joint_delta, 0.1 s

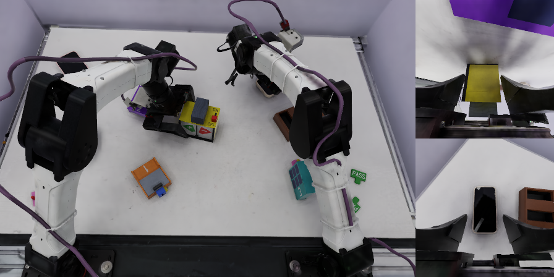R joints 22 147 129 -59 59 73, 538 -225 57, 44 -74 -51, -86 -51 1, 95. L joints -24 130 102 -60 17 -101, 380 46 31, -8 -27 -96, 97 -24 -1, 95. Camera -2 8 698, 44 -3 -90, 0 -100 3

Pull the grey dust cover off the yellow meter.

R500500500500500500501 L501495505495497501500
